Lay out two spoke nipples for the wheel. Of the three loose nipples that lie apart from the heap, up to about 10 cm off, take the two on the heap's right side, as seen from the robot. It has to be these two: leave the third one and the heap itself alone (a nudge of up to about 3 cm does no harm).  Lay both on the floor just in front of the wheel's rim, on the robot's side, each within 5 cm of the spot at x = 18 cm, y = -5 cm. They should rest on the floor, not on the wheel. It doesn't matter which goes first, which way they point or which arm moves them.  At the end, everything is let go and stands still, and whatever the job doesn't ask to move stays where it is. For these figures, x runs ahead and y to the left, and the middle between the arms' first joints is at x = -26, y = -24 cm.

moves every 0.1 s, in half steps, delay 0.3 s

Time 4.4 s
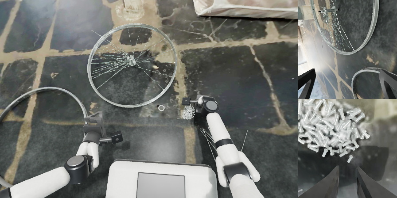C569 R557732316500600499517501599023e560643233 L436667286500562578496578438089e395579207

R504508506
R496506504
R490504505
R492506504
R494506502
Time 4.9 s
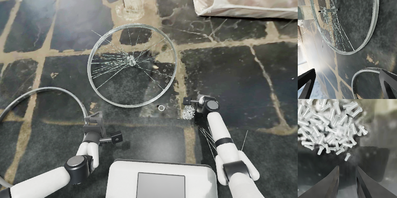C569 R558733317500600500517500598023e559643234 L436667286500562578496578438089e395579207

R494504502
R492502502
R494504502
R494504502
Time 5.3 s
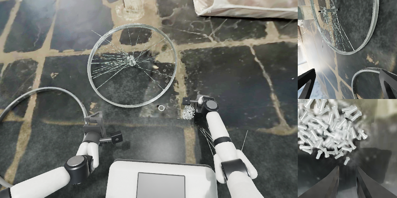C569 R557734317500600500517500598023e557642236 L436667286500562578496578438089e395579207

R496504500
R496502502
R496502502
R496502502
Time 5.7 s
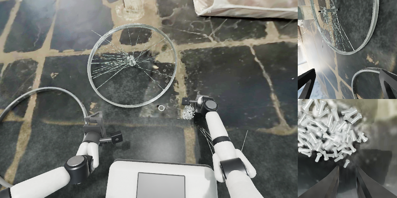C569 R557735317500600500517500598023e556642237 L436667286500562578496578438089e395579207

R496502502
R496502500
R496504500
R496504500
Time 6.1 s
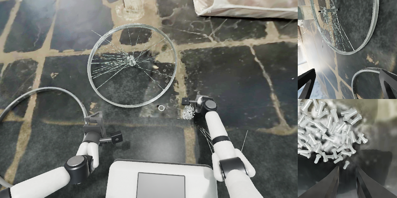C569 R557735317500600500517500599023e556641237 L436667286500562578496578438089e395579207

R496504500
R496504500
R500500500
hold
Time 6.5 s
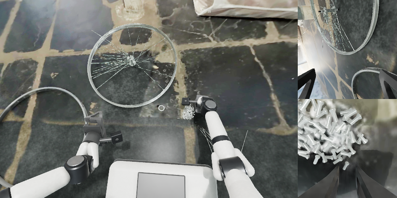C569 R557736317500600500517500598023e555641238 L436667286500562578496578438089e395579207

hold
R502502496
R502502496
R500502498
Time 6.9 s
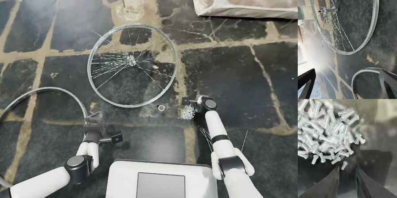C569 R557736318500600500517500599023e555641238 L436667286500562578496578438089e395579207

R496502498
R494502498
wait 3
R494500500
R492500500
R490500503
R492500502
R494500500
R496500500
hold
hold
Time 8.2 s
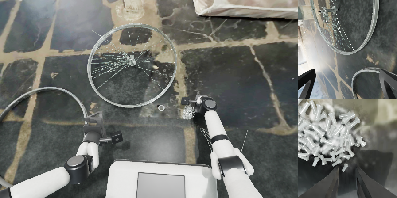C569 R556736318500600500517500599023e555641238 L436667286500562578496578438089e395579207

R496500500
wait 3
R500500500500500500495
R500500500500500500495
R500500500500500500495
R500500500500500500495
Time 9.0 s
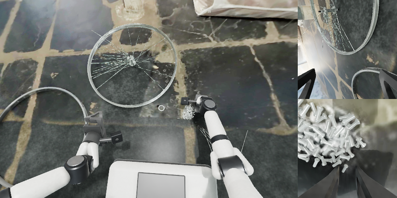C569 R556736318500600500517500599022e554641238 L436667286500562578496578438089e395579207

R500500500500500500495
R500500500500500500495
R500500500500500500495
R500500500500500500495
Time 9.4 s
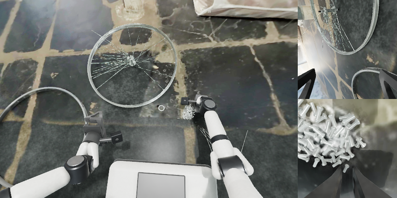C569 R556736318500600500517500599015e554641238 L436667286500562578496578438089e395579207

R500500500500500500495
R500500500500500500495
R500500500500500500495
R500500500500500500508
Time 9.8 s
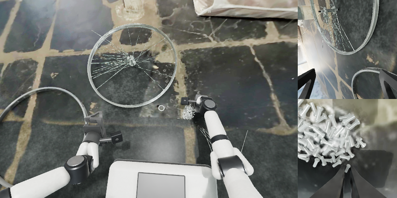C569 R556736318500600500517500599008e554641238 L436667286500562578496578438089e395579207

hold
hold
hold
R504498500
R506494500
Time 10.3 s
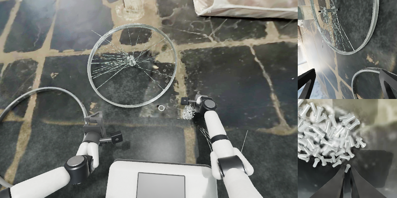C569 R556736318500600500517500599008e555641238 L436667286500562578496578438089e395579207

R508484500
R512480493
R515480471
R514482451
R504492430498498500500
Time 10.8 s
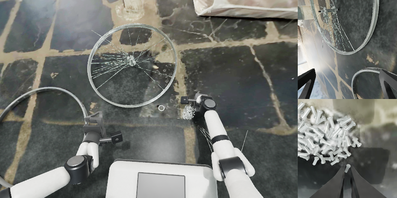C569 R555734319500600501517499599008e556641238 L436667286500562578496578438089e395579207

R496498418498498500500
R488504423498496502500
R471502437498496502500
R457500448500496502500
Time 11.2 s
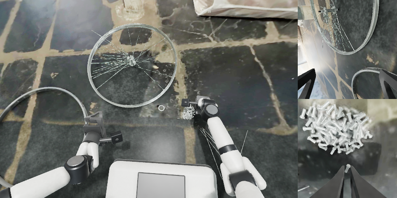C569 R555728312499600503516497599008e565646226 L436667286500562578496578438089e395579207

R444496455502494504500
R440498471502492502500
R443502483500494502500
R434498495502494504500
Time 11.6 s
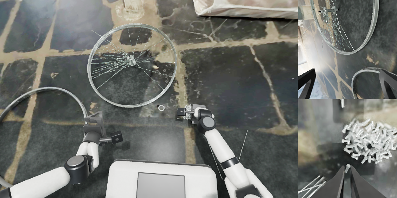C569 R546727301496600504513496599008e570650216 L436667286500562578496578438089e395579207

R424496502504494504500
R420496504504494506500
R422496506504494506500
R428498508506494504500
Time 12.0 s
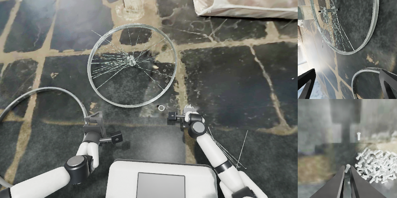C569 R534727297495600505509495600008e567652214 L436667286500562578496578438089e395579207

R426500506506492504500
R424498508506494506500
R424498508506494506500
R424498510506494504500
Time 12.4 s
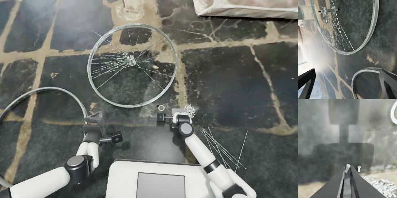C569 R518727297491599507504493600008e560654216 L436667286500562578496578438089e395579207

R424498508506494504500
R424498510506494506500
R424498510506494506500
R424502508504494504500
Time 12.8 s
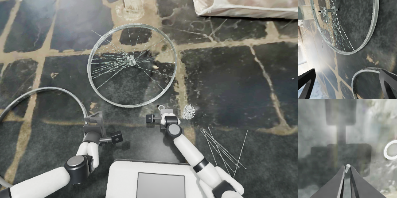C569 R504727298488599509499491600008e553656218 L436667286500562578496578438089e395579207

R422500508506494504500
R420500510506494506500
R420500508506494506500
R420504506504494504500
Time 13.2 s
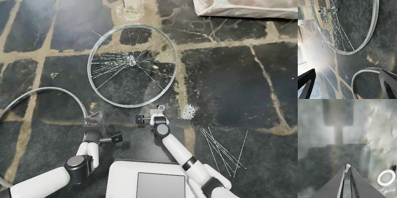C569 R491728298485598511497488599008e545656220 L436667286500562578496578438089e395579207

R420508504504494504500
R426506504504494504500
R448502505502496504500
R458502504
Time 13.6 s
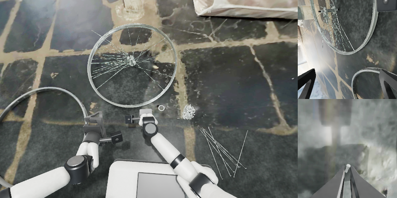C569 R475729300483598514493485599008e534655224 L436667286500562578496578438089e395579207

R464506506
R468508506
R472504507
R476504505
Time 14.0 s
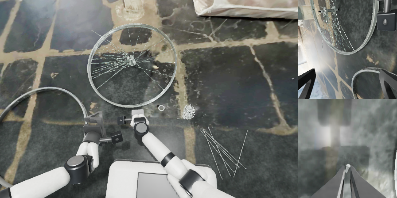C569 R466731299481597514491484598008e526653226 L436667286500562578496578438089e395579207

R482504505
R486504505
R490506505
R490506505
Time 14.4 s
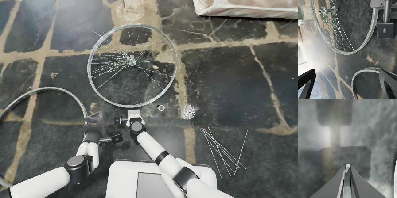C569 R460732300481597514491484598008e521650229 L436667286500562578496578438089e395579207

R490506505
R490506505
R492504504
R496500504
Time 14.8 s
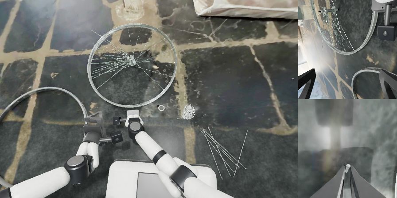C569 R459734300481597514491484598008e518648230 L436667286500562578496578438089e395579207

R498498504
R500498504
hold
hold
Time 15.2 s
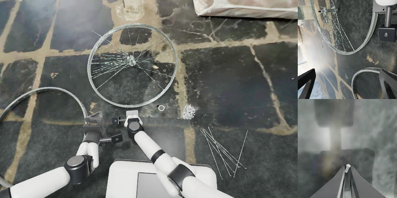C569 R458735300481597514491485598008e517647230 L436667286500562578496578438089e395579207

hold
hold
R500500502502500500495
R502500502500500500495
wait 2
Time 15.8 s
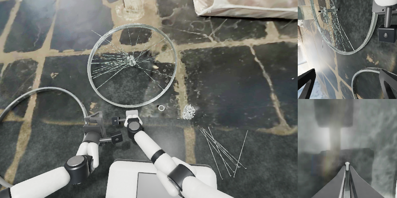C569 R457735300481597514491484598005e517647230 L436667286500562578496578438089e395579207

hold
R500502498500500500508
R500502498500500500521
R500500500500500500521
R502498500500500500514
